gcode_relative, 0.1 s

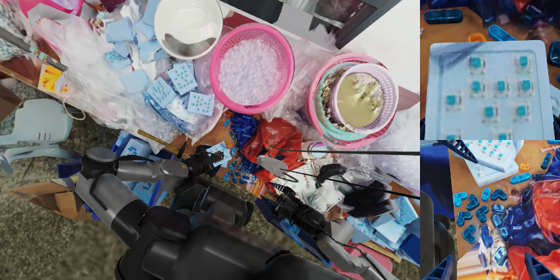R 185 -100 151, 11 71 -69, 99 -16 -1, 60. L 221 162 47, 50 -40 -77, -63 -78 0, 93. Camera 228 191 993, 6 3 -100, 43 -90 0

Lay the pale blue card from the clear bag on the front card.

T1 G91 G1 X0.0 Y0.0 Z0.0 A0.0 B0.0 C0.0 S60.4
T2 G91 G1 X-0.2 Y0.0 Z-1.4 A0.0 B0.0 C0.0 S51.7
